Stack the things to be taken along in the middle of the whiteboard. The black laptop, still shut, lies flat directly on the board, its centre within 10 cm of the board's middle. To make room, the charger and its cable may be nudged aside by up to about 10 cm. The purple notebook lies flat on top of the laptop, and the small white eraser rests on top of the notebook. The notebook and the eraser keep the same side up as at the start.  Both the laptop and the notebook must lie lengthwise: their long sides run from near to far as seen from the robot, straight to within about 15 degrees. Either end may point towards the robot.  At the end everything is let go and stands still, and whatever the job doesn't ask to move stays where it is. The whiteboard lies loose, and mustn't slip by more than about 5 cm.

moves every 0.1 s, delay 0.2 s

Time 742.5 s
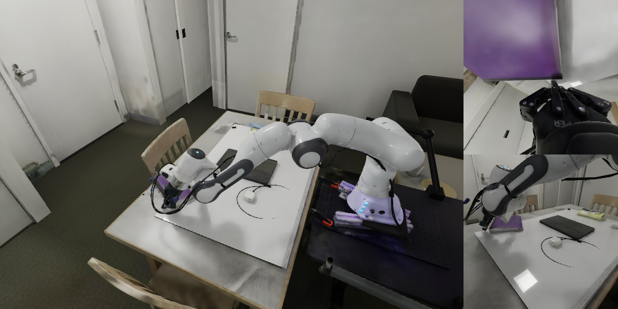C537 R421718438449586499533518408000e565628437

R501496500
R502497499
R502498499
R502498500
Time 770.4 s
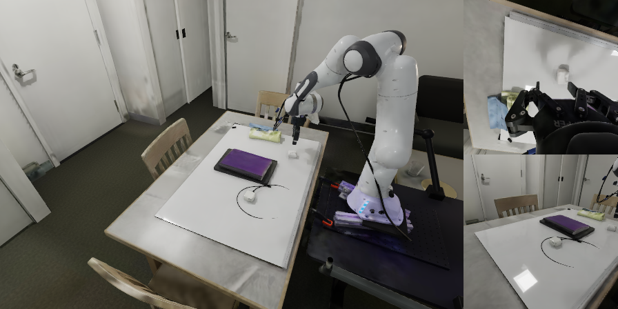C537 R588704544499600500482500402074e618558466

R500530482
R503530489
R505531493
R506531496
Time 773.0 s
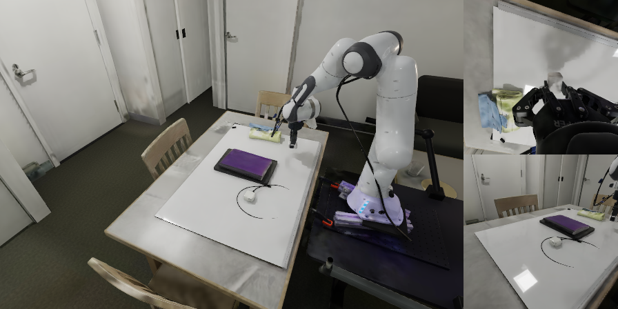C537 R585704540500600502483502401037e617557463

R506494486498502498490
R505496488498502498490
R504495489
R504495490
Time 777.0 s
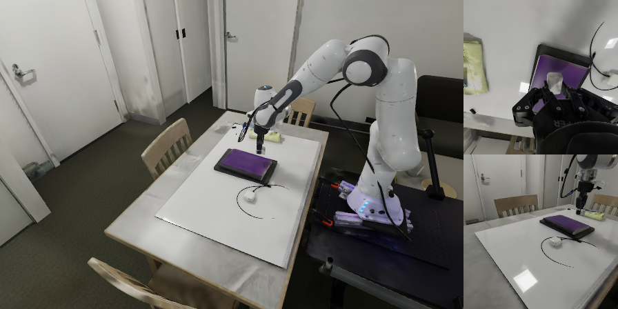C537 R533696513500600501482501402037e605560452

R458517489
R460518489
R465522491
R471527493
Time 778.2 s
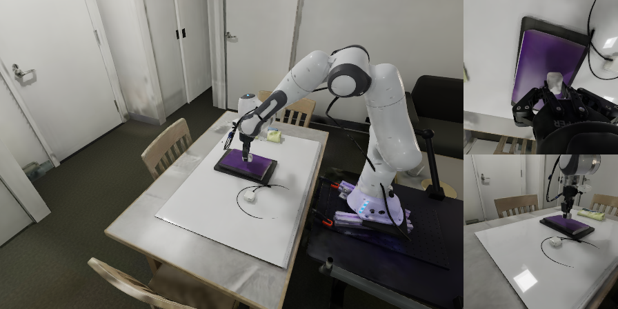C537 R519703507502600501482501402037e595568451

R489523501
R489521501
R489518502
R489516502
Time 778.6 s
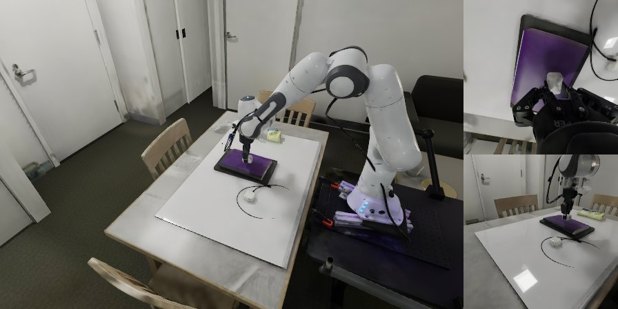C537 R519706507502600501482501402037e593569452

R489514502
R491513502
R494510502
R495506501
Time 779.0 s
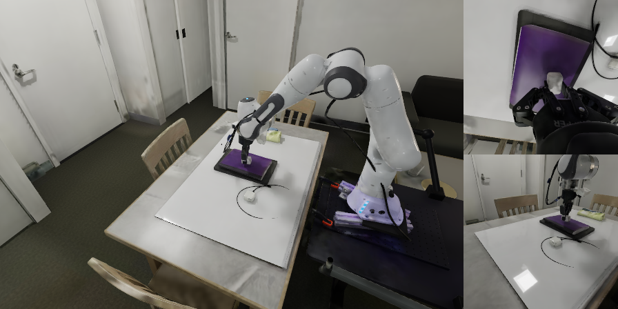C537 R517708508501600500481500402037e592570452

R496504500
R497503500
R498502500
R499502500
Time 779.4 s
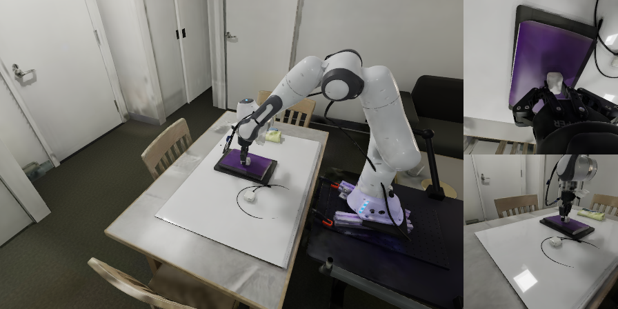C537 R516709508501600500480500402037e591571453

R499502500
R499502500
R499502500
R499502500
R500502500
R500502500
R500502500
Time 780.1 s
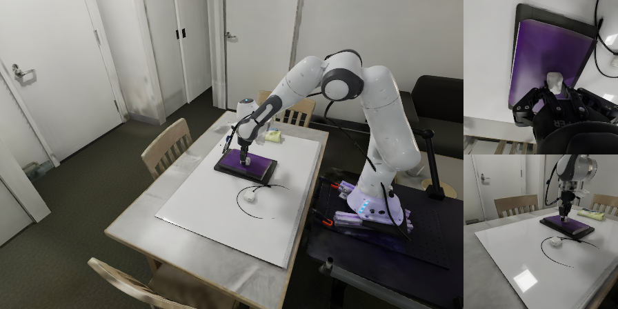C537 R516709508501600500481500402036e591571453

R500502500
R500502500500499500528
R500502500500499500528
R500502500500500500528
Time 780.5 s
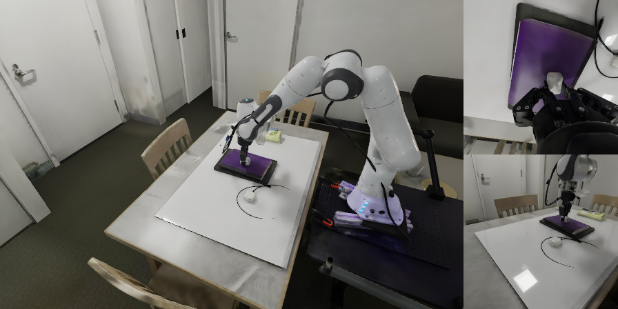C537 R516709508500600499481499402036e591572453

R500501500500500500519
R500500500500500500510
hold
hold
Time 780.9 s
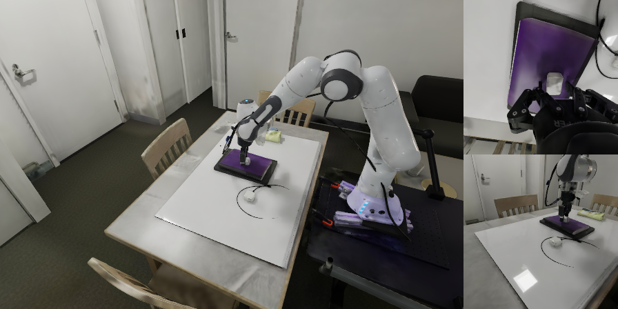C537 R516710508500600499482499402064e591572453

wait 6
R501483500
R501467500
R506446499
R515429498
R531422496
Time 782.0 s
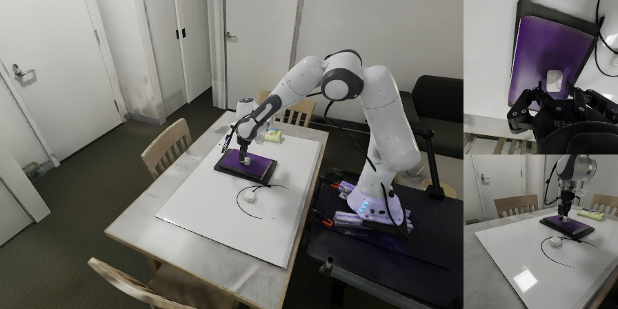C537 R514707508499600500482499402064e592570453

R545423493
R552435490500502497500
R553447487500502497500
R541467486500502497500
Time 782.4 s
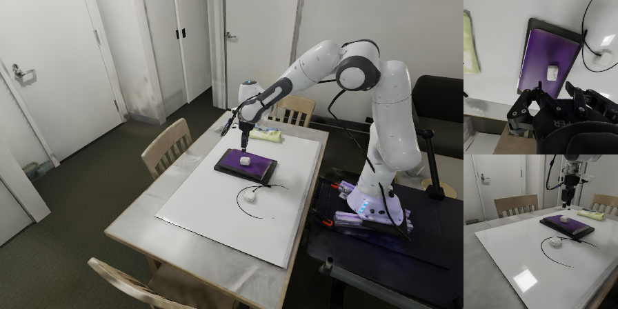C537 R518687511498600499484499401064e603562451

R530483487500502497500
R521494488501502497500
R516500491501503496500
R513501493502503496500
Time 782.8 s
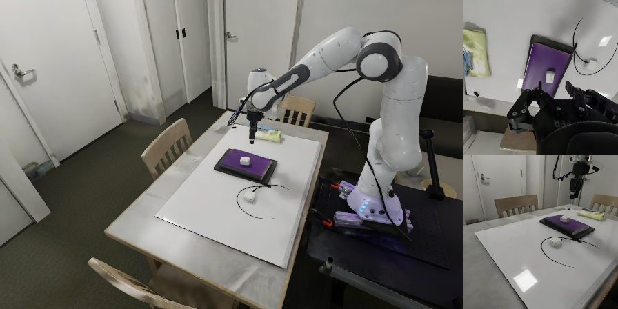C537 R526675509497600498484498401064e614555450

R512500495502503497500
R512499496502502497500
R512499496502502497500
R511499496502502497500
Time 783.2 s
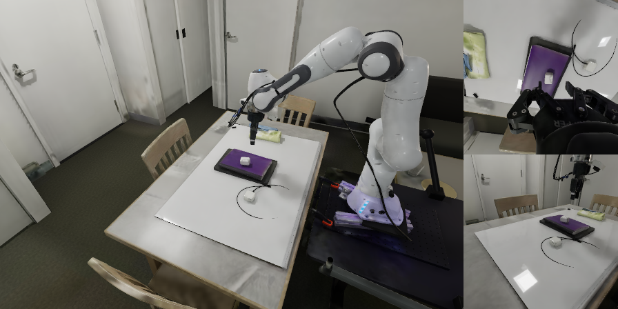C537 R527676508498600498484498401064e615555450

R511499496502502497500
R511499496501502497500
R511499496501502497500
R511499496501502497500
R511499496501502497500
R511499496501502497500
R510498496501502498500
R508497496
R505497497
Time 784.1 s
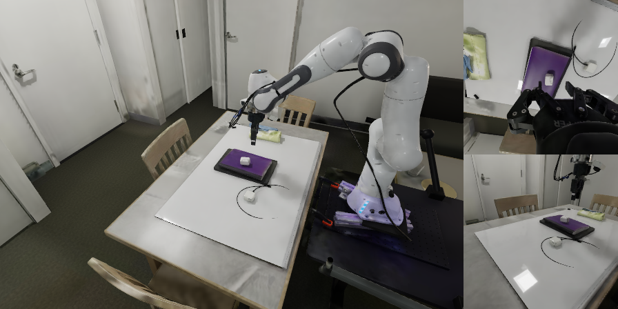C537 R528676508499600499483499401064e615554450

R503497499
R502498499
R502499500
R502499499
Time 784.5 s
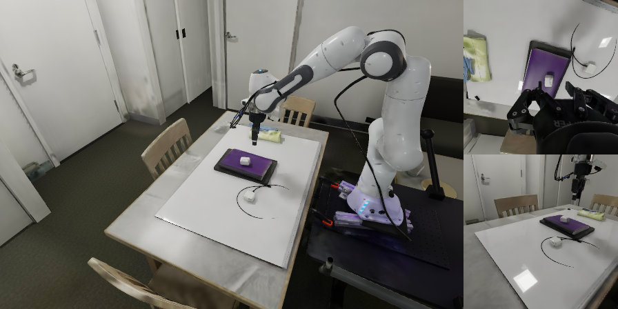C537 R529676507500600499482499402064e616554449

R502499499
hold
hold
hold
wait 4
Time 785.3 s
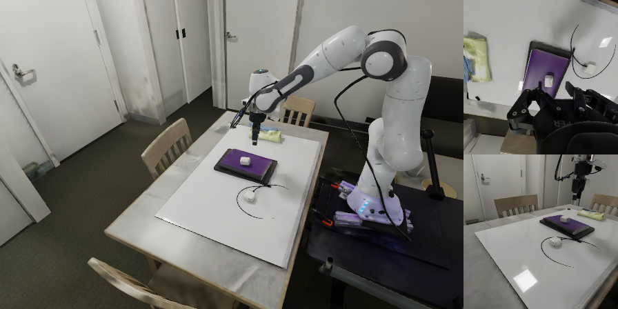C537 R529676507500600499482499402064e617554449

hold
hold
hold
hold
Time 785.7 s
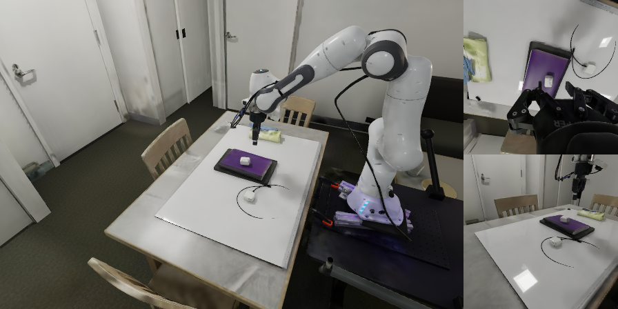C537 R530676507500600499482499402064e617554449

hold
hold
hold
hold
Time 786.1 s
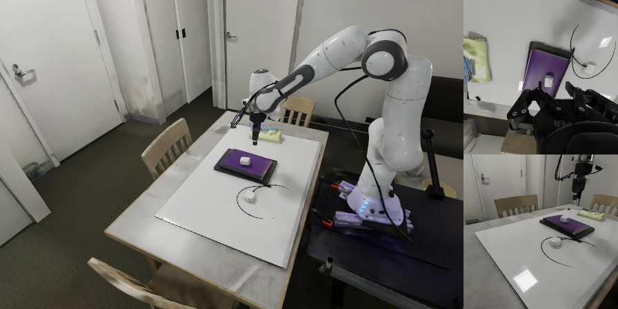C537 R530676507500600499482499402064e617554449

hold
hold
hold
hold
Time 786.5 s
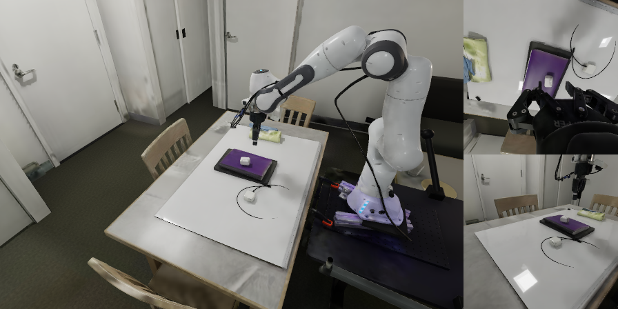C537 R530676507500600499482499402064e617554449

done
